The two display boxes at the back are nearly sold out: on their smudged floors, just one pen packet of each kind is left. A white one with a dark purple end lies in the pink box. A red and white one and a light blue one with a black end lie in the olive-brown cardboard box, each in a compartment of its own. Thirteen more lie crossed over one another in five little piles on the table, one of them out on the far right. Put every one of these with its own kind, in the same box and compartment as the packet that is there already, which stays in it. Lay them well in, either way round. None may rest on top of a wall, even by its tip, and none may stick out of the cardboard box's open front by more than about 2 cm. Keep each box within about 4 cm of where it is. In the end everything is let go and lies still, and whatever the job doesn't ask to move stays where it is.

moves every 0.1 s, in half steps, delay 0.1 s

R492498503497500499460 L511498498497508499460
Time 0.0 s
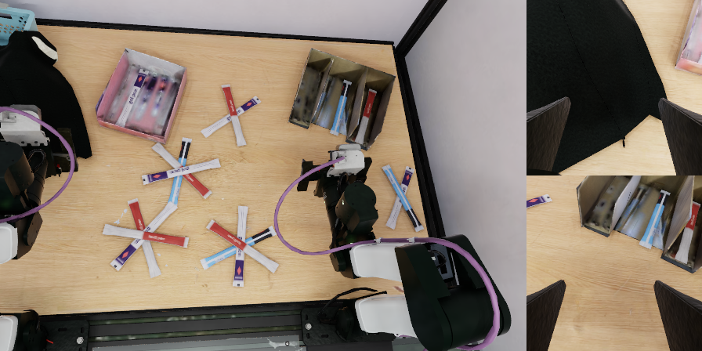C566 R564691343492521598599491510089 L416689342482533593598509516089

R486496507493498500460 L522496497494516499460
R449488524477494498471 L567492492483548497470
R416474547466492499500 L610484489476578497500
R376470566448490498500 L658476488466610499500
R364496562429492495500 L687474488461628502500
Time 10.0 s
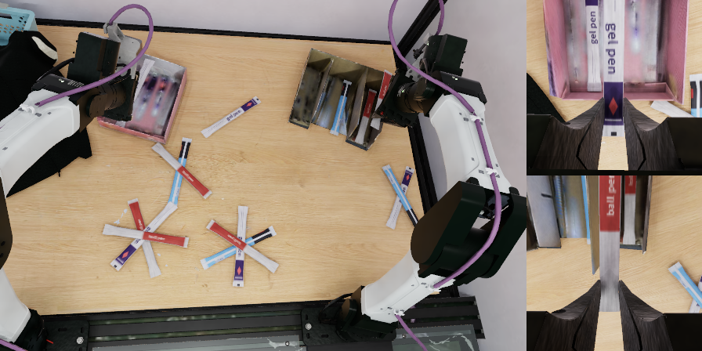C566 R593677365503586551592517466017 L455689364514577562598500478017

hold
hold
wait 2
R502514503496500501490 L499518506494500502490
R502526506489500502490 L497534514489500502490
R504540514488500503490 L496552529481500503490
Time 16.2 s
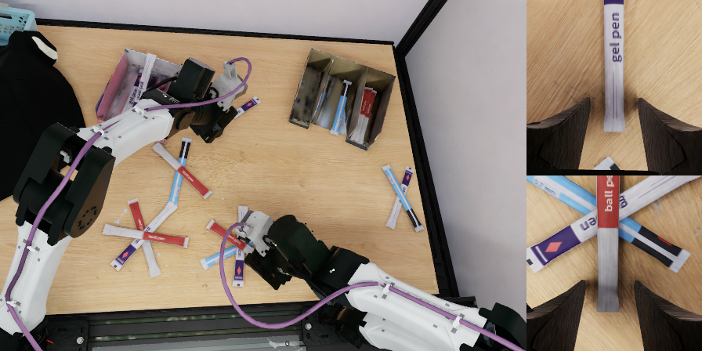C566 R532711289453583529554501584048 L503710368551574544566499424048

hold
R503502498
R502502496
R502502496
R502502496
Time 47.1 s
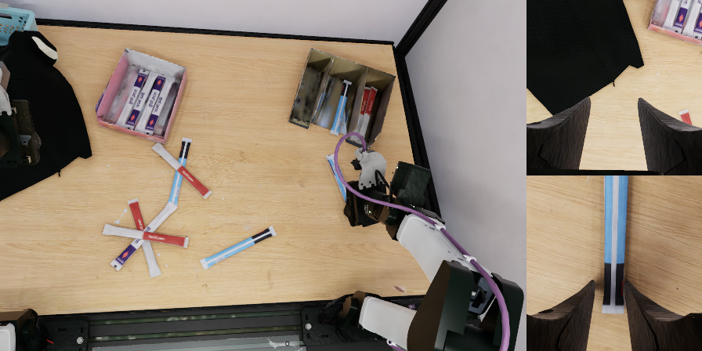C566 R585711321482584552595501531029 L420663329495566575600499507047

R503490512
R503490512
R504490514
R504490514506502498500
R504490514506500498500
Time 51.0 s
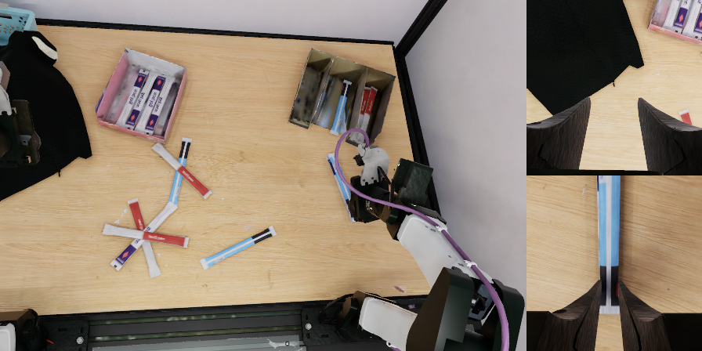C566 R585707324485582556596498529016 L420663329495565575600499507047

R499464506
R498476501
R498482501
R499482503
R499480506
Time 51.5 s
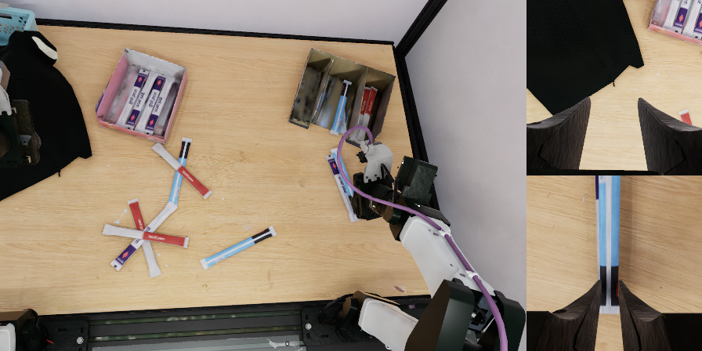C566 R586704325485581557596497529016 L420663329495565575600499507047

R499480506
R500482507
R499486503
R498494501
hold
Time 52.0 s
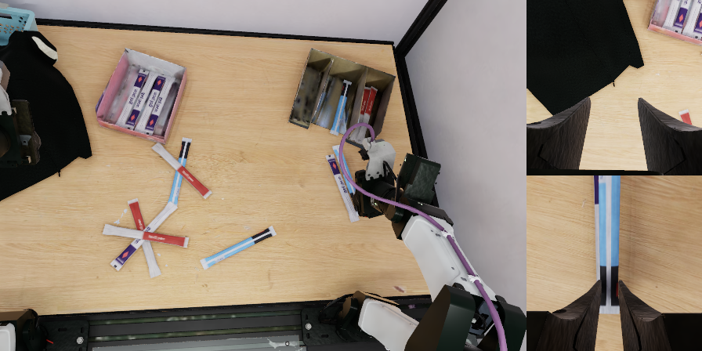C566 R586702325485580558596497529016 L420663329495565575600499507047

hold
hold
hold
R500486500
R500474500
R500430500
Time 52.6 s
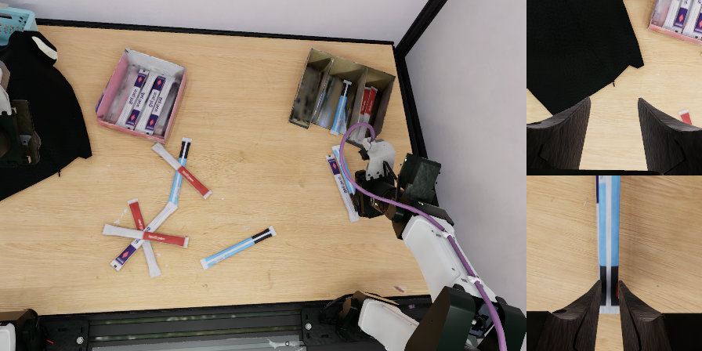C566 R586701325485580558596497529016 L420662329495565575600499507047

R500394500
R498372501
R495376496494502502490
R483430518483516504490
R475476546474528505490
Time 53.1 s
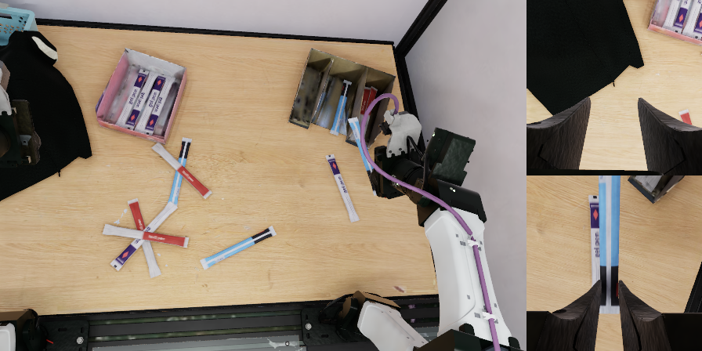C566 R587676331486575564596493528016 L420662329495565575600499507047

R468516596470546506490
R476532634469564504490
R484528660477578501490
R488518672482584498490
R491534660484584498490
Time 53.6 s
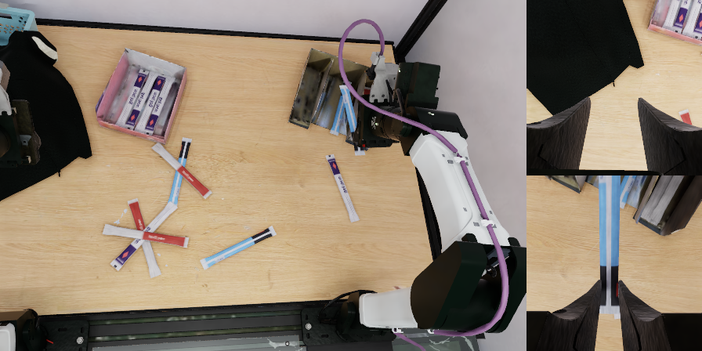C566 R578675354495584554600501508016 L420662329495565575600499507047

R493556644484580498490
R501572588484564498490
R508572545485550496490
R513550506488532493490
R514522500494522492490
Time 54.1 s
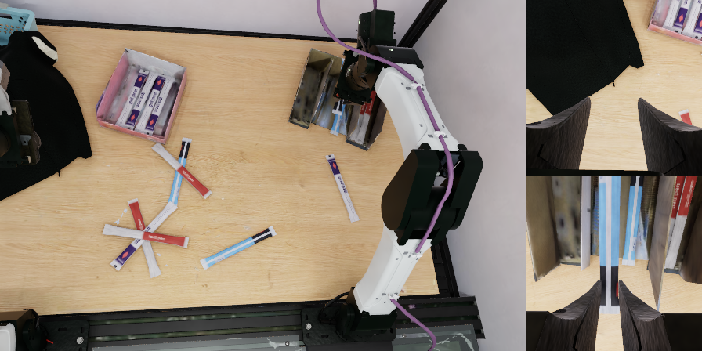C566 R574684379510588547597503474016 L420662329495565575600499507047

R513508501499514491490
R512510499499510491490
R511512498496508491490
R511514498496508491490
R511512498497506492490
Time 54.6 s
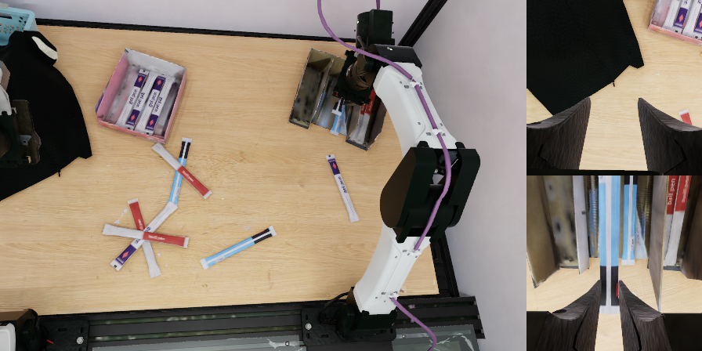C566 R575684379513588546595503469016 L420662329495565575600499507047

R506512498498504494490
R506510498
R503508498
R501508497
R499508498
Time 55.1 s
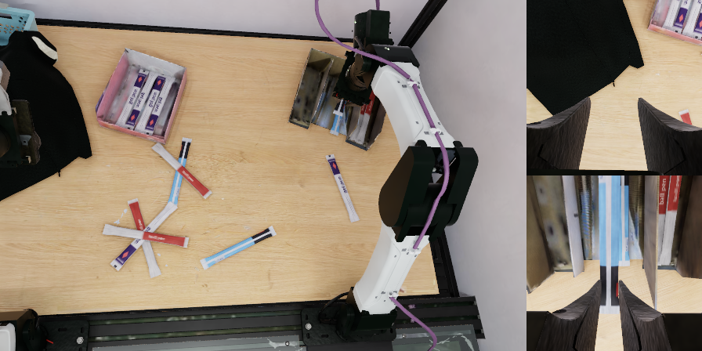C566 R576684379517588545594499467016 L420662329495565575600499507047

R499508498
R499508498
R499508498
R497504499
hold
R498498504
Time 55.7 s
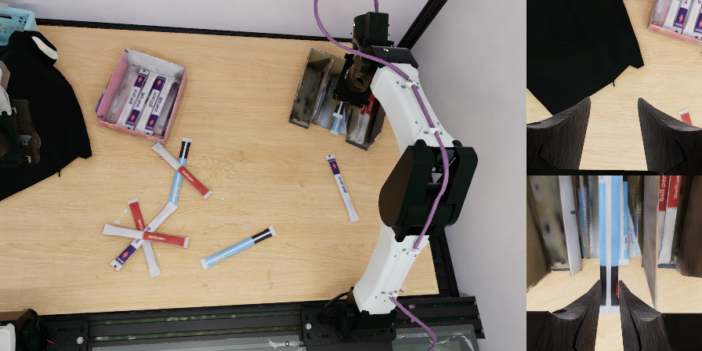C566 R576686378517588544594499467016 L420662329495565575600499507047

R498498504
hold
hold
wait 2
R497512499
R497526499
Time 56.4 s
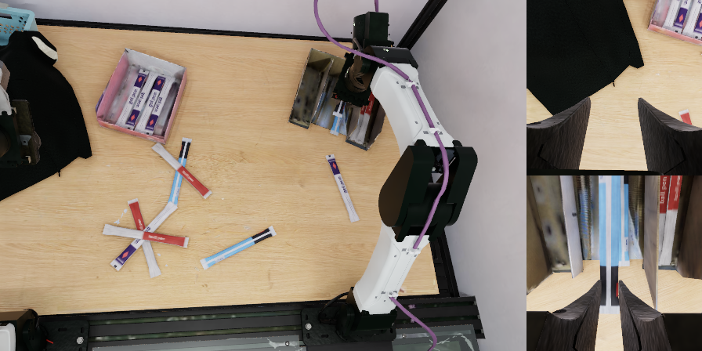C566 R576686378517588545594499467016 L420662329495565575600499507047

R497544499502500499490
R496550501
R496554508506498498490
R498552516509498499490
R503552527511500498490
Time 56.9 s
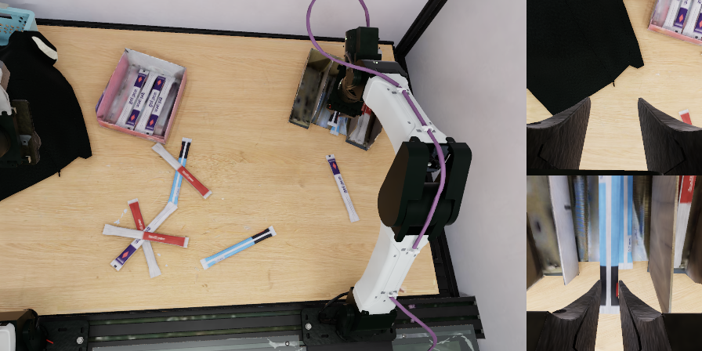C566 R575695377517588544595498467016 L420662329495565575600499507047

R507552532511500498490
R509546535509500499490
R512540533508500497490
R514528529508500497490
R516518523506500498490
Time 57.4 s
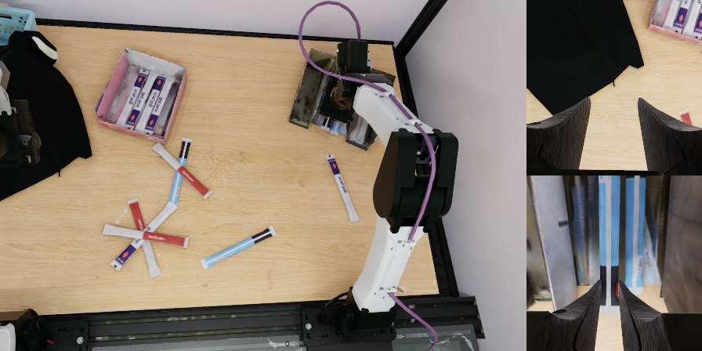C566 R574706380516587546595499467016 L420662329495565575600499507047

R516506516
R514500510
R512498507501500497514
R513498506501500497510
R512498504501500497509
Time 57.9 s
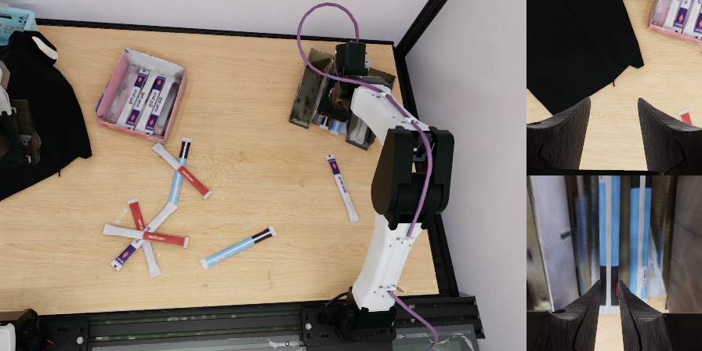C566 R574708382516586548595500468022 L420662329495565575600499507047

R513498506
R511486505
R511476505
R509440506502500499517
R509404506502500499517
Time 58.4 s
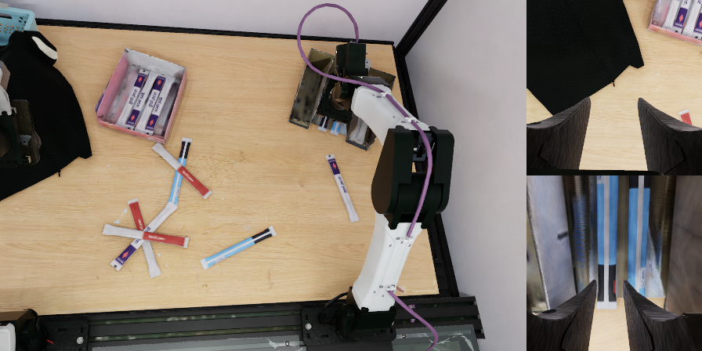C566 R575708382517586548595499468028 L420662329495565575600499507047

R507368503502500499518
R505346497502502499507
R507340464502496499500
R509338431502492499500
R514368370505480497500
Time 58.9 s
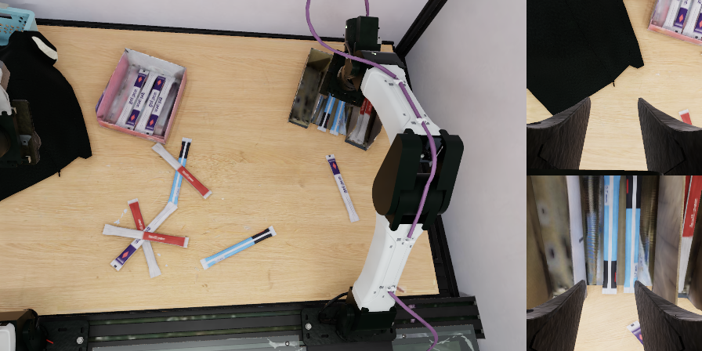C566 R575691385517586549595499469048 L420662329495565575600499507047

R516402326508470497500
R519458295509460499500
R516482311516452502500
R512518350524448503500
R509548374527444504500
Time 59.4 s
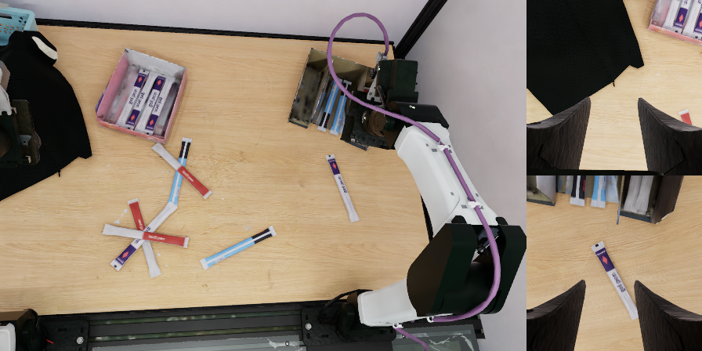C566 R580680349510585551599497485048 L420662329495565575600499507047

R505574400528442505500
R503586418528440505500
R502582448529444504500
R498574468531446506500
R492548496529456504500
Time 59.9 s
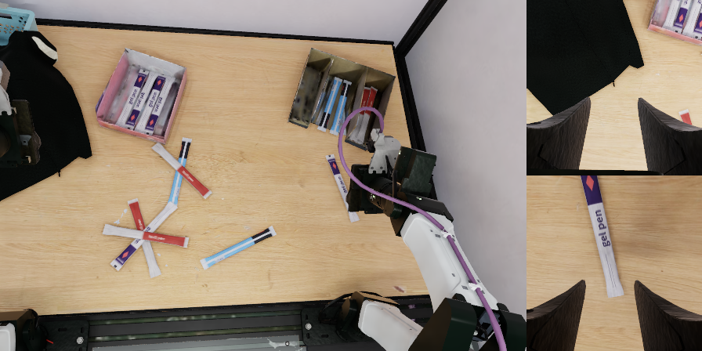C566 R585700323493583556599501511048 L420662329495565575600499507047

R488530511527464504500
R484514523524474503500
R485514520518482505500
R484514513513488506500
R488512511511490505500
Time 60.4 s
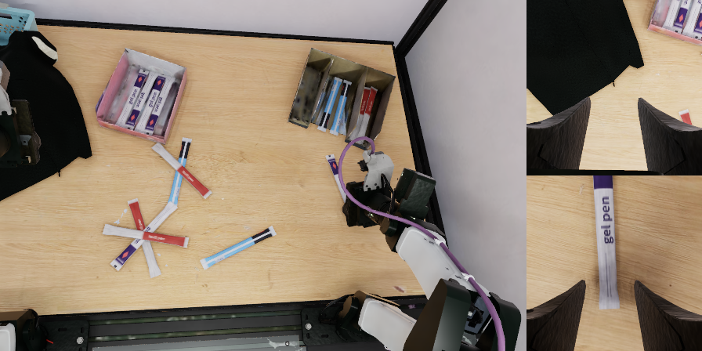C566 R586708322485578561597500525048 L420662329495565575600499507047

R488508508508492504500
R487506506506494506500
R488502503506494506500
R486502500504494507500
R486502497503494508500
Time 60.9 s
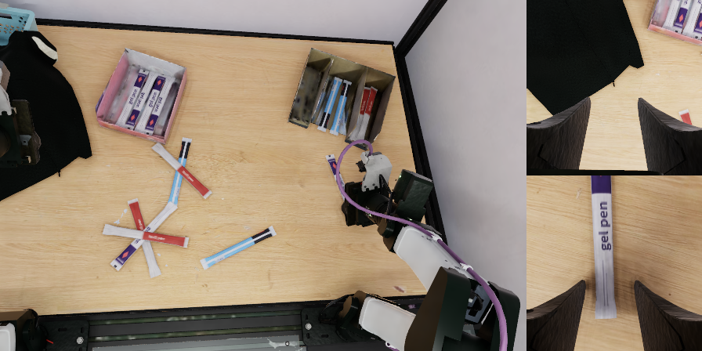C566 R586710324484576563596498527048 L420662329495565575600499507047

R485502496503494508500
R485502496501496509500
R485502496500496507500
R487502494500496507500
R489502495
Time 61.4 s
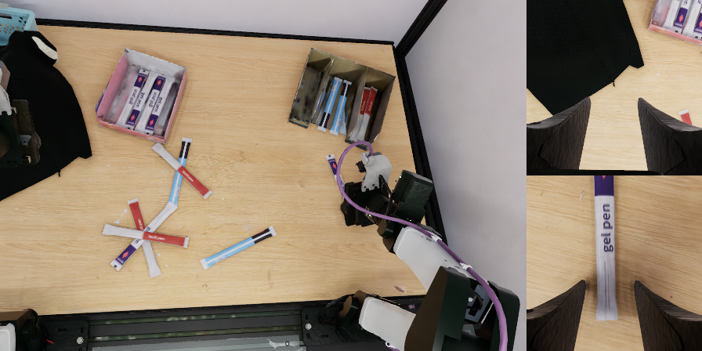C566 R585710324483575564596499528048 L420662329495565575600499507047

R492502496
R495502496
R497502495
R498502497
R499502496
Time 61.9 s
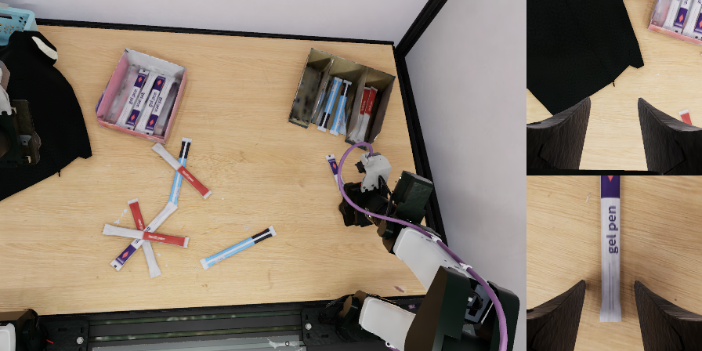C566 R584710324480574564596501529048 L420662329495565575600499507047

R499502496
R499502496
R499502496
R499502496
R499502496
R499502496
R499502496
R499502498500500500485
R497504499500500500485
R497502499500500500464
R497502499498500501474
R497502499498500501482
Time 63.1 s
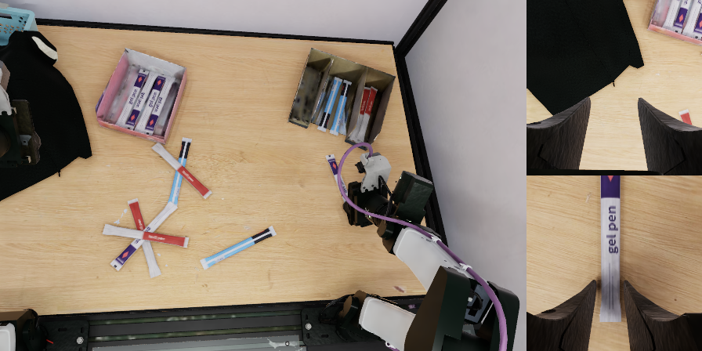C566 R584710324480574564596500529027 L420662329495565575600499507047

R497502499498500501493
R490490499498500501493
R481478501498502501493
R443438505498506501490
R408398511502510499490
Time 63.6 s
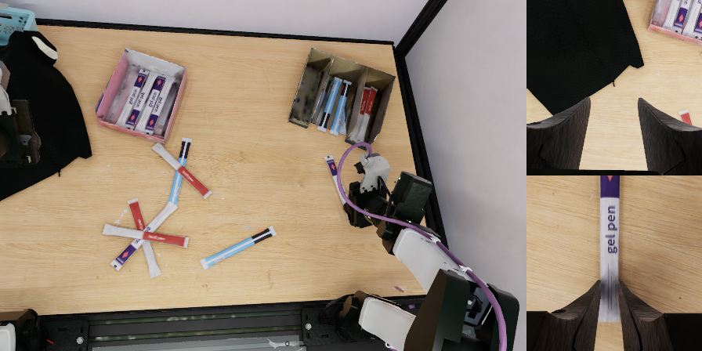C566 R584710324479574564596502529017 L420662329495565575600499507047

R377376525507518496490
R367372536508530494490
R365414532504540495490
R370454529501548494490
R372478532504552495490
